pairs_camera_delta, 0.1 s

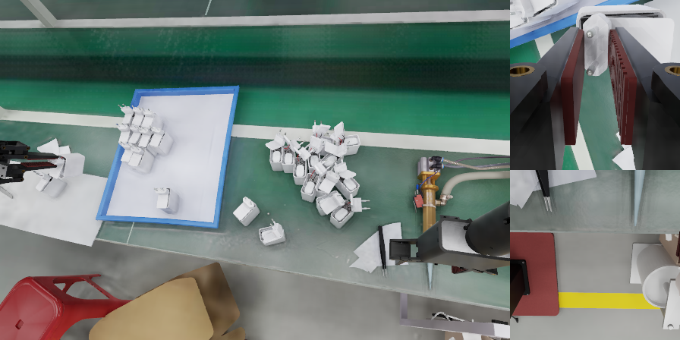R 311 171 582, 16 40 90, 97 10 -21, 86. L -481 -22 740, 35 -6 93, -32 93 18, 13. Camera 765, -18 -40 -90

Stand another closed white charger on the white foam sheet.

R: position x=-1 y=+2 z=+0 rotation rx=-0.1 ry=+0.0 rz=+0.1 | L: position x=-55 y=+27 z=+33 rotation rx=+0.0 ry=+1.0 rz=+2.4 grip=-13
